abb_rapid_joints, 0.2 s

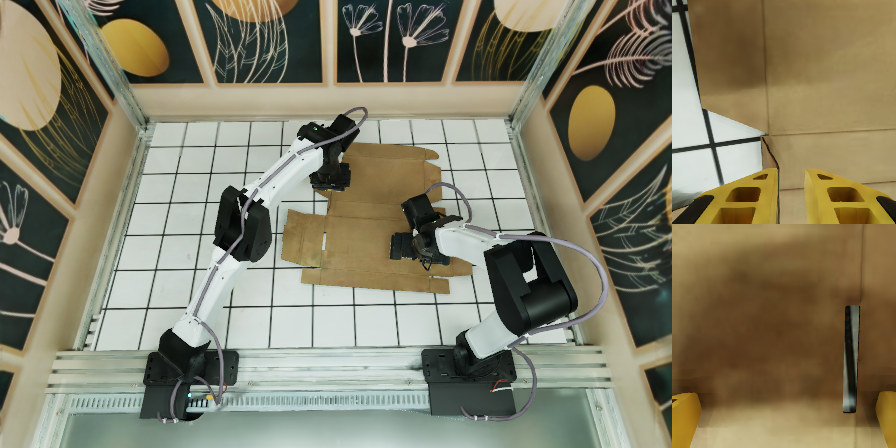R joints 22 89 41 -26 7 26, 276 -222 15, 29 -3 -96, -11 -99 0, 89. L joints -35 147 141 -70 -2 -30, 444 -11 71, 19 -11 -97, -12 -99 9, 12. Camera -167 -8 963, 49 -1 -87, -1 -100 0
T_ROB_R: MoveAbsJ [21.7,89.5,40.6,-25.5,6.9,25.9], vmax, fine, tool0;
T_ROB_R: g_MoveTo 88.6;
T_ROB_L: MoveAbsJ [-35.5,147.5,140.7,-70.5,-1.8,-29.6], vmax, fine, tool0;
T_ROB_L: g_MoveTo 11.6;

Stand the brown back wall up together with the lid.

T_ROB_R: MoveAbsJ [21.7,90.8,39.5,-23.2,6.8,25.8], vmax, fine, tool0;
T_ROB_R: g_MoveTo 87.7;
T_ROB_L: MoveAbsJ [-34.8,151.4,142.2,-75.7,-0.6,-29.7], vmax, fine, tool0;
T_ROB_L: g_MoveTo 7.9;
